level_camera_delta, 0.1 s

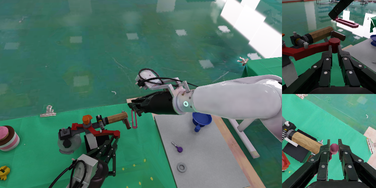R 7 517 397, -55 69 47, 65 1 76, 16. L -51 557 268, 38 13 92, 92 0 -38, 12. Camera 763, 6 75 65, 100 -7 0

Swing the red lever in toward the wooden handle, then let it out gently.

R463487492501488502484 L502499512500500500499
